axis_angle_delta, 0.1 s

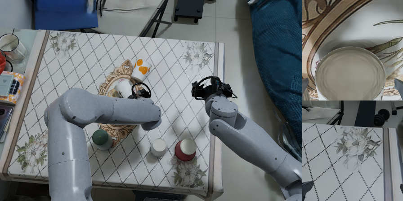R 514 -140 183, 76 4 -65, 5 -100 0, 81. L 492 178 34, 54 38 -75, -58 82 0, 82. Camera 92 44 1095, 34 3 -94, 8 -100 0

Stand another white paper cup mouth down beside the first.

right position: 0.0 0.0 0.0; rotation: -0.38 -0.37 -0.85 0.2; gripper: 8.3
left position: 0.0 -0.1 0.0; rotation: -0.14 0.22 -0.96 0.1; gripper: 7.5
